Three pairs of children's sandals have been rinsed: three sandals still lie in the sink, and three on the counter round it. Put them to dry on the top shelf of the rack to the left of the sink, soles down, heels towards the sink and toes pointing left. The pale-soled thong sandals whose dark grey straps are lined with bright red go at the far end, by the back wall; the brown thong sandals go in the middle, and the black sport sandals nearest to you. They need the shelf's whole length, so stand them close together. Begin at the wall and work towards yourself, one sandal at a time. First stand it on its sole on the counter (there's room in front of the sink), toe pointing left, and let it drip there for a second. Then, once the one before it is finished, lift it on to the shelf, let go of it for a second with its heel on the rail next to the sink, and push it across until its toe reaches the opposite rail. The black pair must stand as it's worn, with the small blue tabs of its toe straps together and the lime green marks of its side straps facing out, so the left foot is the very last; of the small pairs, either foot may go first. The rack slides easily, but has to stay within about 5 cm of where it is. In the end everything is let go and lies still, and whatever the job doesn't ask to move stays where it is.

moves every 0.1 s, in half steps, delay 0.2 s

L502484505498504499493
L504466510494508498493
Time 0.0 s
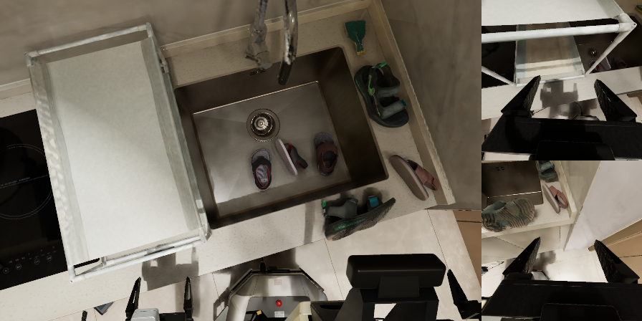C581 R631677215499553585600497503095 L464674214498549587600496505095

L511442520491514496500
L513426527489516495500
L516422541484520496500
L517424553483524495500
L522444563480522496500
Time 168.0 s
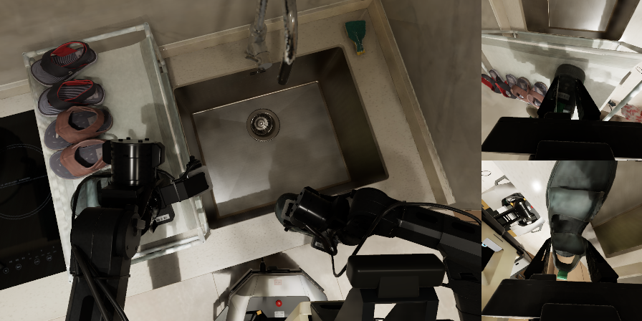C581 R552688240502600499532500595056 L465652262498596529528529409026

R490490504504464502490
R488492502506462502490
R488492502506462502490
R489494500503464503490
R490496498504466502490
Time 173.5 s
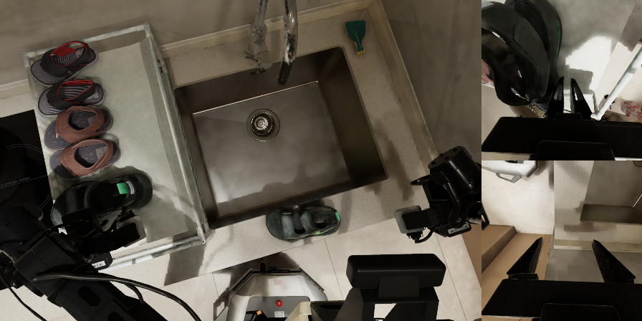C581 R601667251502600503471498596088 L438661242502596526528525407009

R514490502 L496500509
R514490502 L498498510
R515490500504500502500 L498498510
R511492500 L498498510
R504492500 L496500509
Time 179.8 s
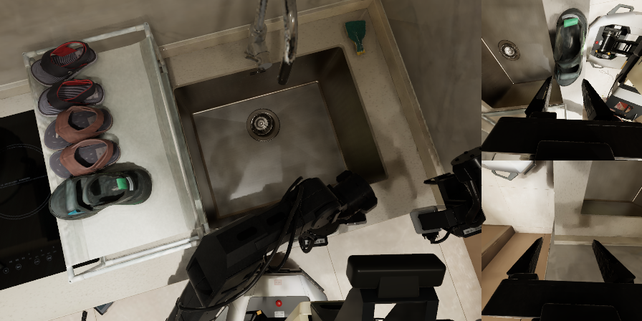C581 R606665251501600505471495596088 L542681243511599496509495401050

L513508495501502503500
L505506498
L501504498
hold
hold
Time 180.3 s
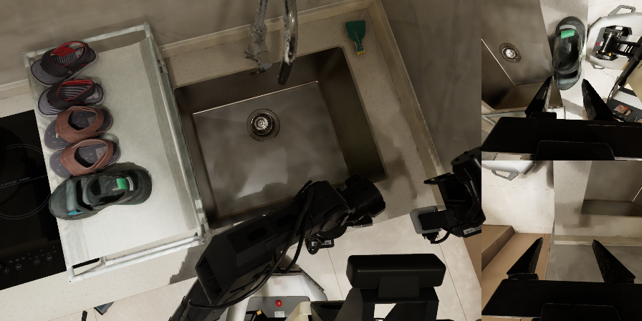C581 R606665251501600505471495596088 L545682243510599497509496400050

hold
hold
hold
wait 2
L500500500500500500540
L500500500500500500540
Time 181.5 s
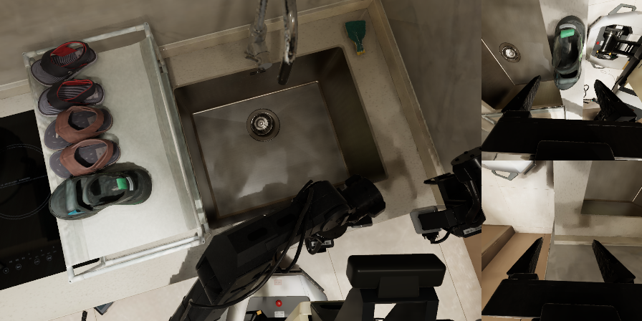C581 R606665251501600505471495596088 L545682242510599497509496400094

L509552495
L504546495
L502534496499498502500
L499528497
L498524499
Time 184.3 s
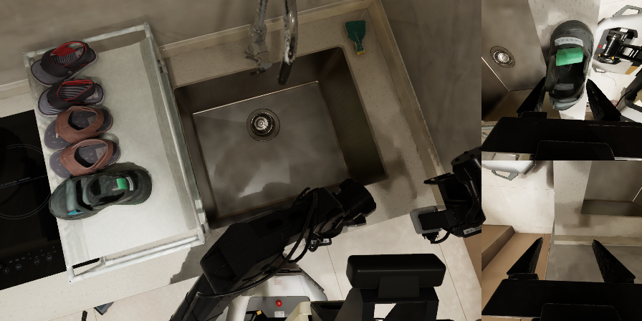C581 R606665251501600505471495596088 L548699242509600498510497401065

L495444507
L491432511499498491460
L469420522499496487460
L450406532498496484460
L437396537499494480460
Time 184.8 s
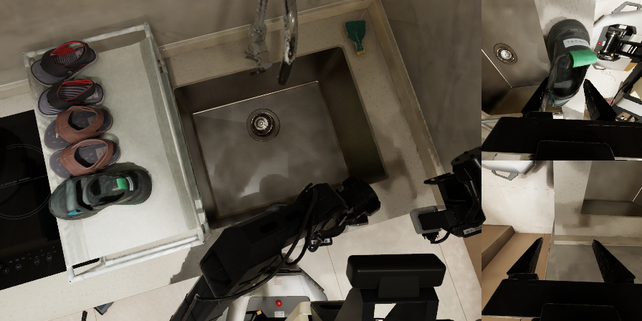C581 R606665251501600505471495596088 L546690242508600496509496401056

L433394537502492479490
L428394527506494481490
L428394522508494480490
L426394513509494478490
L422396511511492479490
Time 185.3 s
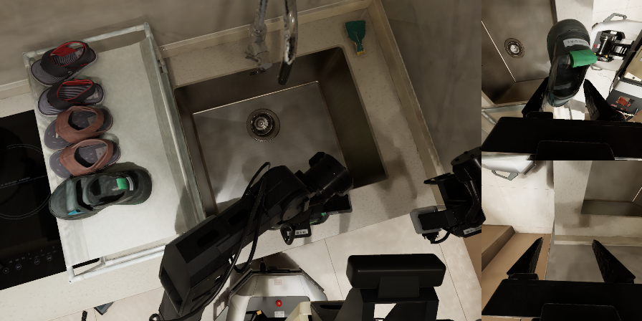C581 R606665251501600505471495596088 L531670248520598496511493401056

L414400504512492481490
L411404500514492482490
L418422494513492484490
L426436491512492487490
L431448489510494491490
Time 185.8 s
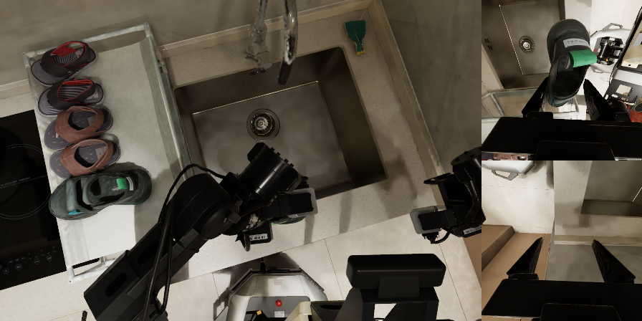C581 R606665251501600505471495596088 L513650249532595503513499401056

L431462485509494493490
L426470480508492497490
L425472478508492497490
L424476475508492501490
L422482474508490506490
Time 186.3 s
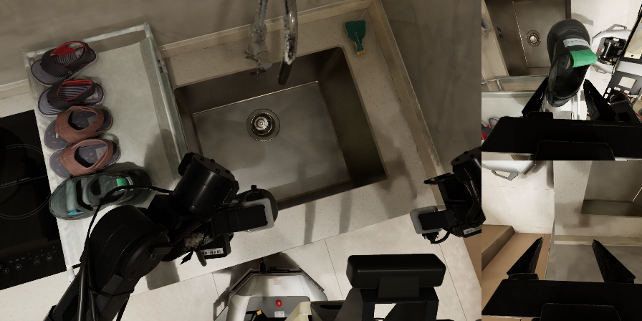C581 R606665251501600505471495596088 L496642246535593510517504401056

L444486479507492503490
L448492479508490507490
L446498478507492509490
L446500478505490513490
L447504482506486518490
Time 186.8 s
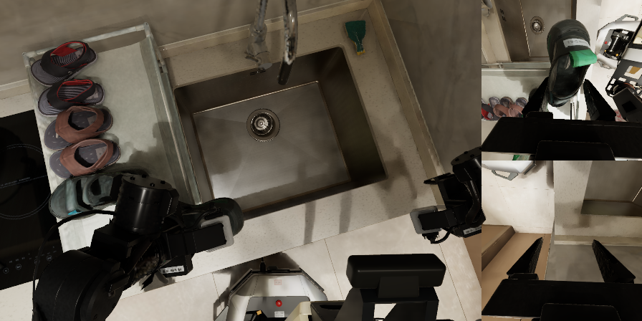C581 R606665251501600505471495596088 L481640242530594516519510402056

L454508490502494516490
L455512499500494515490
L457514510497496514490
L465512516494498510490
L478508517494498504490
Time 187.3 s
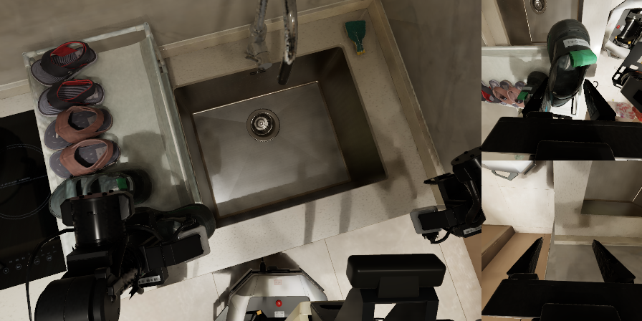C581 R606665251501600505471495596088 L469642239517597519521515403056

L487512516496500500490
L488514513497500501490
L492512510
L495512507
L498514504
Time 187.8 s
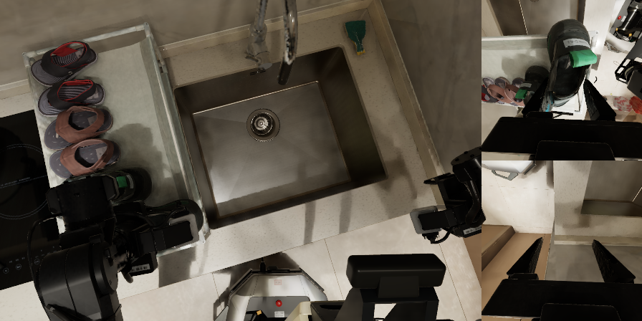C581 R606665251501600505471495596088 L465645242513598514520511403056

L501514503
L504512502
L504510500
L505504498
L505500498
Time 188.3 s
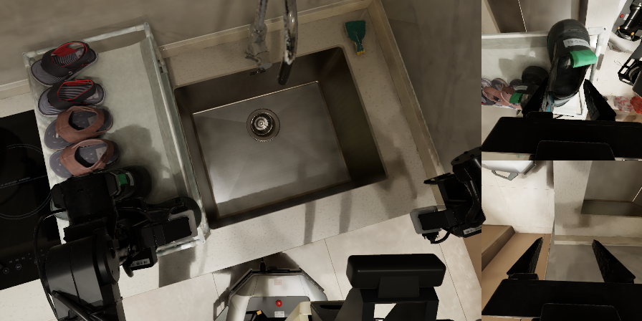C581 R606665251501600505471495596088 L464649243512598514520511403056

L505500498
L504500500
L504500500
L503500499
L503494499
L503486499
L503488493498500499490
L499490491
L498494495
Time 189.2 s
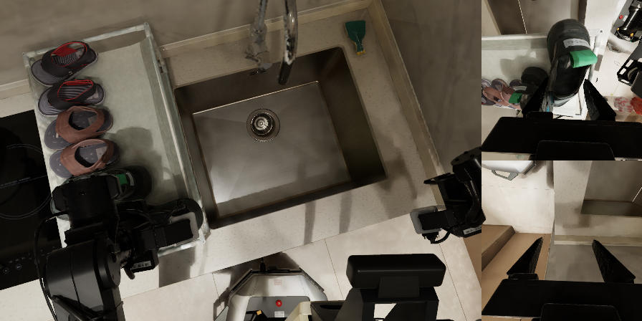C581 R606665251501600505471495596088 L465648242513598514520511403056

L498500495500500500490
L498504495
L499502497
hold
hold
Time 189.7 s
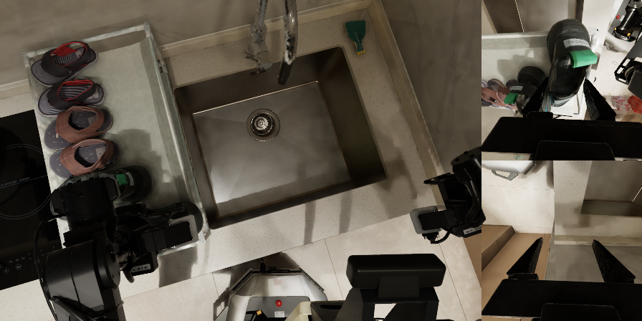C581 R606665251501600505471495596088 L464649241513598512521509403056

hold
L500498500502500501533
L500498500502500501533
L498500499500500500527
L498502499498500499507
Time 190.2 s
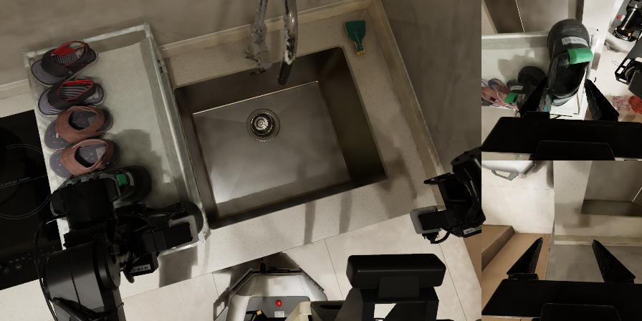C581 R606665251501600505471495596088 L464649241513598513520510403071

L498500514
L498498525
L508496529
L516496524
L530494521
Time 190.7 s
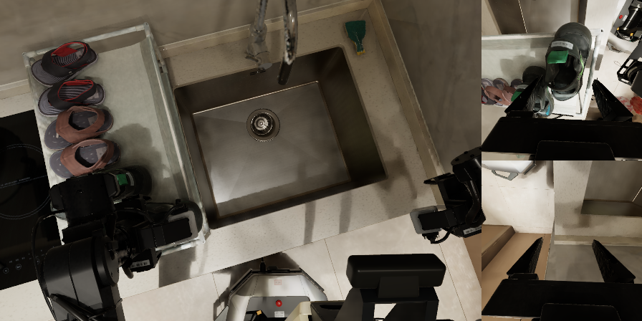C581 R606665251501600505471495596088 L464648243513598514521511403087

L536492517
L543494516502506496500
L545498512503504497500
L546500510505504498500
L546500510505506498500
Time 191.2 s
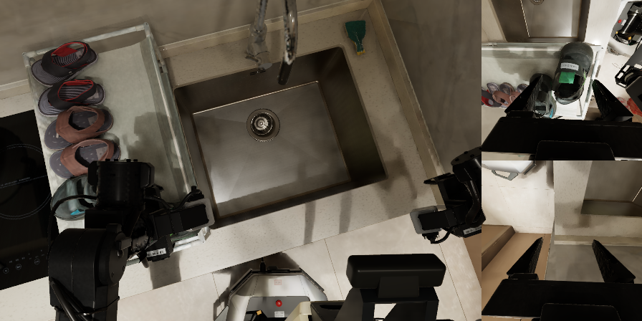C581 R606665251501600505471495596088 L471646247512598514523511403087

L546506508504504502500
L544510509
L538510507500506500500
L529510508501502503500
L525510508502500505500
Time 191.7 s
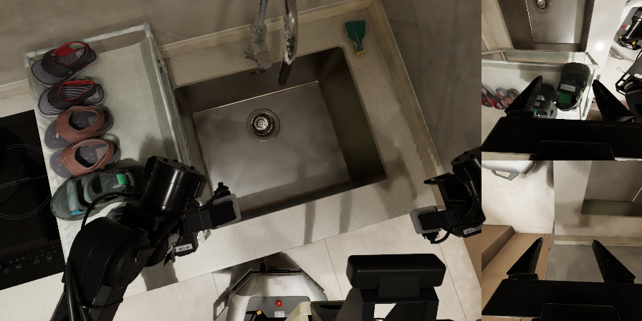C581 R606665251501600505471495596088 L480646249511598518523515404087

L524510505
L521510502501502503500
L518508503
L518508503500502504500
L517508505
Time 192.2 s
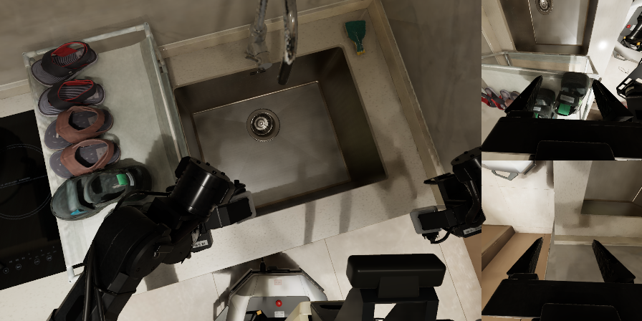C581 R606665251501600505471495596088 L485648251508598521523518404087

L514508503
L507504503
L504502502
hold
hold
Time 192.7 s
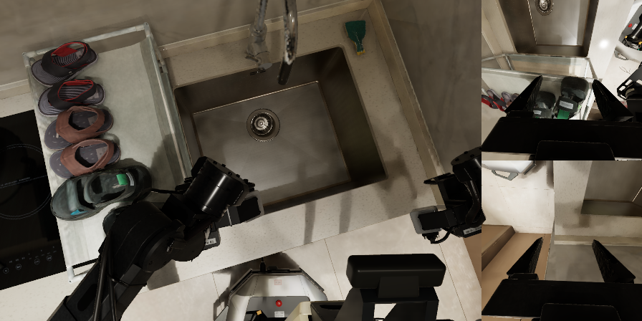C581 R606665251501600505471495596088 L487649252506598521522519404087

hold
L500502500500500500460
L500500500500500500460
L488506497500500500460
L478514495500500500472
L458518487501498503485
L446514484
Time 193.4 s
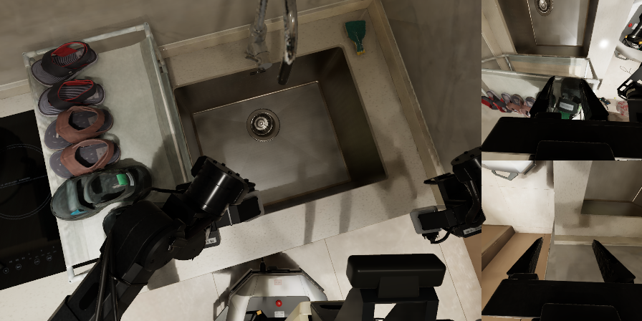C581 R606665251501600505471495596088 L487650252506598520521519404036

L460506486
L460500488
L462500487
L458500487
L470500490
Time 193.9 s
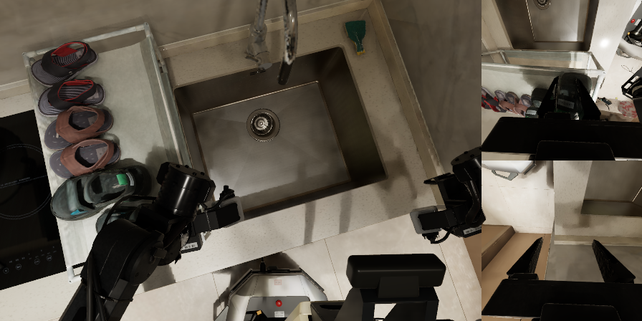C581 R606665251501600505471495596088 L479653249507598521521519404027

L473500491
L477500493
L475500492
L479500494
L479500494
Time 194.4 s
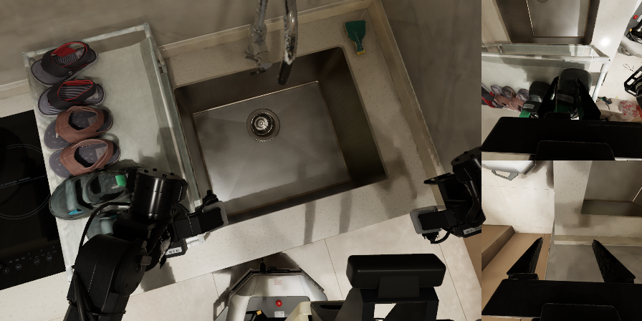C581 R606665251501600505471495596088 L473653248506598521522519404027

L481500494
L485500494
L491500496
L497500497
hold
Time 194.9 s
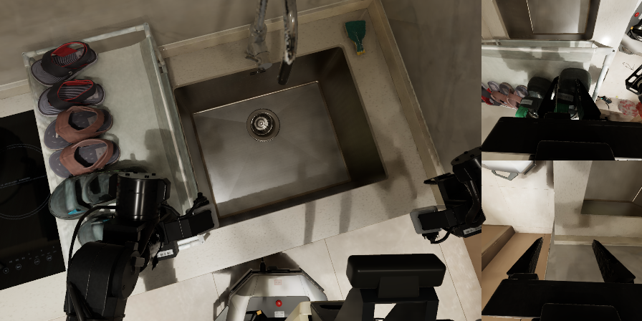C581 R606665251501600505471495596088 L470654247506598521522519404027

hold
hold
hold
hold
hold
hold
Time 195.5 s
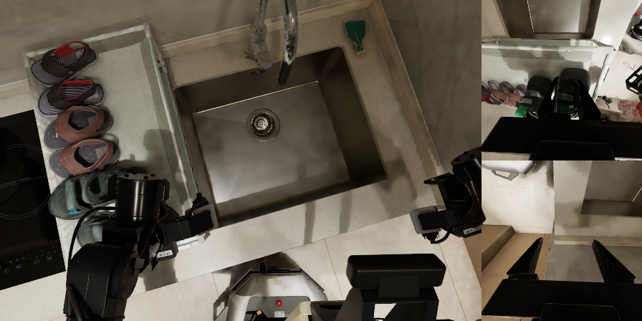C581 R606665251501600505471495596088 L469654247505598521522520405027

L491500496
L483502495
L471502492
L471500492
L473500493
L483500495
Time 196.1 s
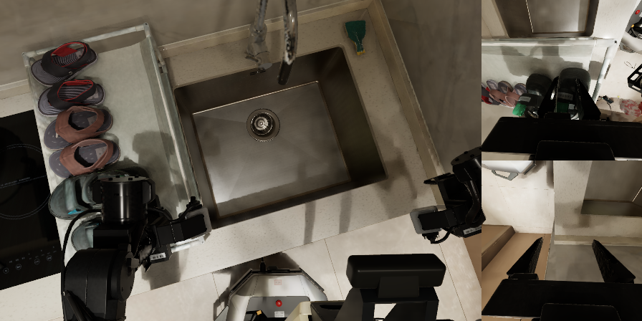C581 R606665251501600505471495596088 L466654246506597522521520404027

L484502496
L486502497
L483502495
L483502495
L481502494
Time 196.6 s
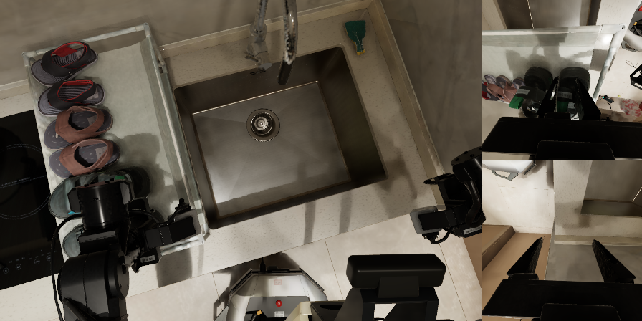C581 R606665251501600505471495596088 L462654245506597522521521404027

L486502497
L492502499
hold
hold
hold
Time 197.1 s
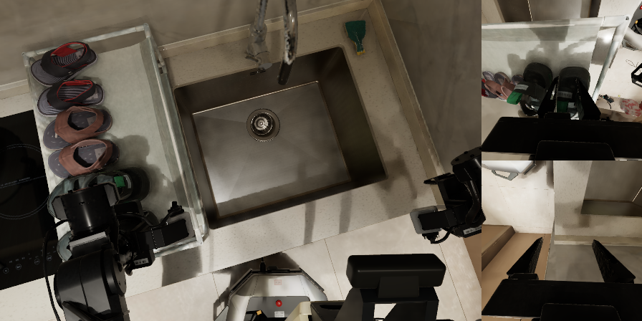C581 R606665251501600505471495596088 L460653244505597522522521405027

L506500502498500499540
L513496505498500499540
L526480504501502498539
L531464504503504497520
L538464492500506494508
L540470482497506492500
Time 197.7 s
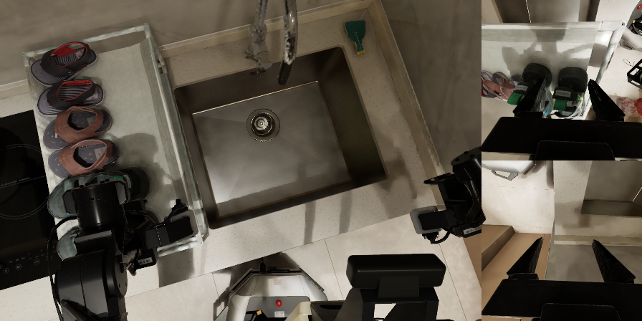C581 R606665251501600505471495596088 L462652244504598520523519405075

L548488461490510487500
L554500448488510482500
L535502462490508487500
L530508458488510487500
L536516448485508485500
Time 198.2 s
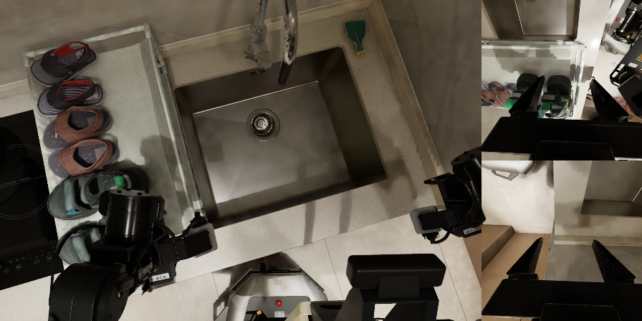C581 R606665251501600505471495596088 L472648236512598512521510403080

L536516450484508487500
L535518447485512485500
L537522442481510483500
L536522439480510485500
L537520442483510484500
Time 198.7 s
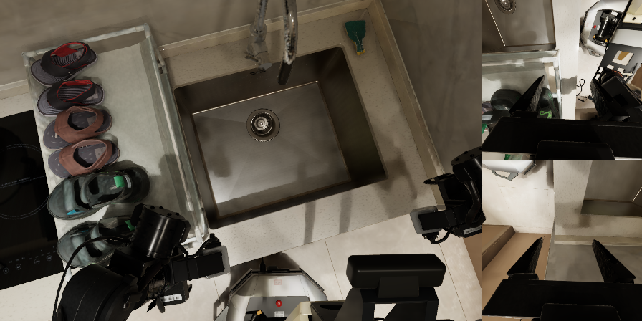C581 R606665251501600505471495596088 L479653225522597498517494402080

L538522440481510483500
L533520440482512486500
L520512461489508491500
L517508468491508490500
L518508471490504492500
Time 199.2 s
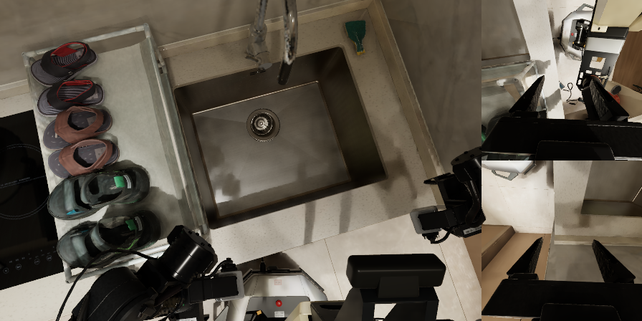C581 R606665251501600505471495596088 L487658211531593480509476403080

L517508470490504494500
L515506474492504493500
L513506479494504493500
L509504482496504494500
L511502485495502496500
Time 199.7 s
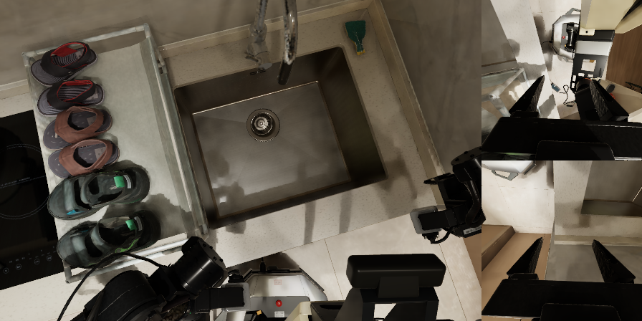C581 R606665251501600505471495596088 L491661204535590472505469405080

L511502485495502496500
L511502485495502496500
L508502486495502496500
L506500492
L503500497
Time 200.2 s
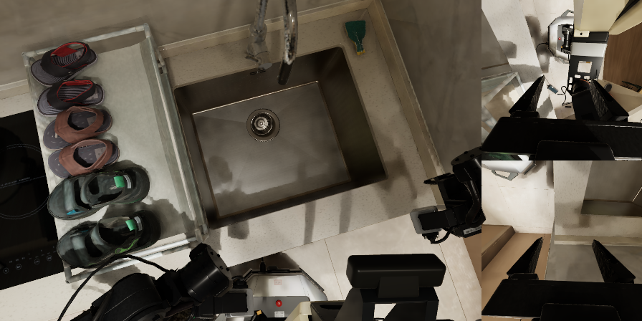C581 R606665251501600505471495596088 L493662201536588469503465406080

L503498499
hold
L503498499
L503498499
hold
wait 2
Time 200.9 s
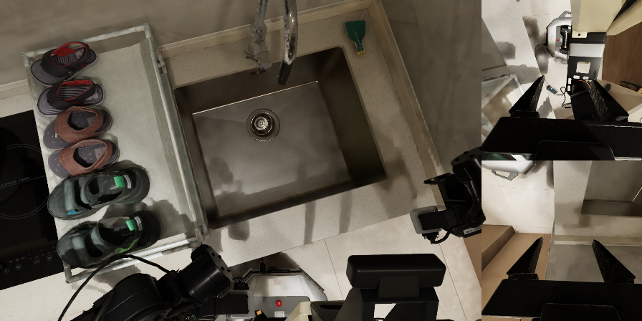C581 R606665251501600505471495596088 L493662200537587468502464407080

hold
hold
hold
hold
hold
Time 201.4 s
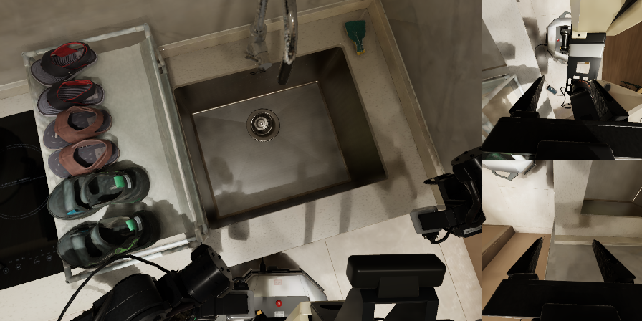C581 R606665251501600505471495596088 L493662200537587468502464407080

hold
hold
hold
hold
hold
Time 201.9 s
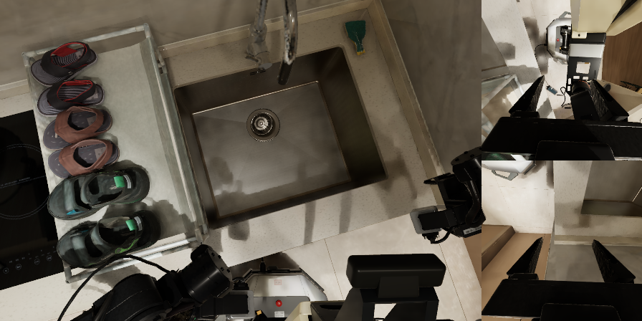C581 R606665251501600505471495596088 L493662200537587468502464407080

done
